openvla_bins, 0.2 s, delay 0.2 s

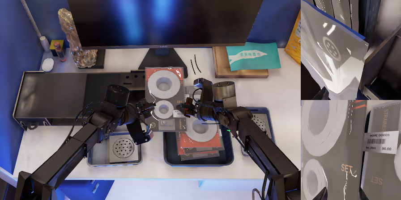R 107 28 966, -65 -6 76, 74 20 65, 34. L -6 29 964, 61 -12 78, -73 31 61, 30. Camera 1005, 0 -51 -86

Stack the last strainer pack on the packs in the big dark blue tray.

148 132 124 128 129 128 79 148 133 124 128 128 128 67
